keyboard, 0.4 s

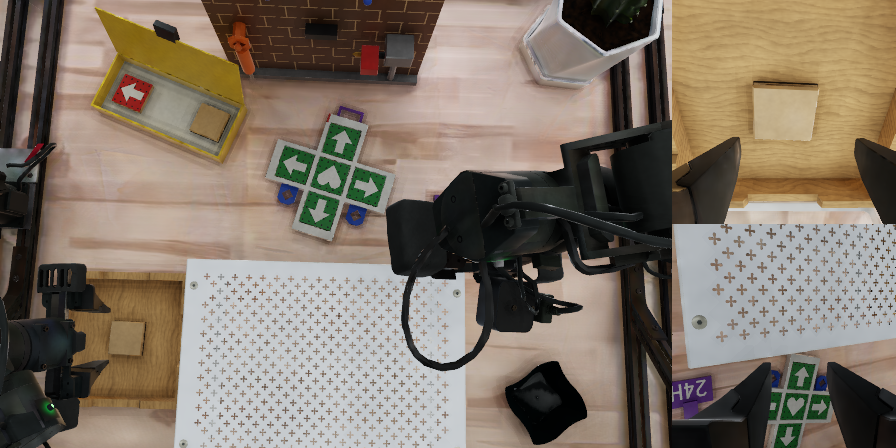R 99 525 35, -44 88 -18, -89 -45 3, 28. L -301 675 -48, 22 98 2, -1 -2 100, 58. Camera 742, 0 99 14, 100 0 0

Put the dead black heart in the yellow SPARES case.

R> x1 L> a1 f3 s3 e1
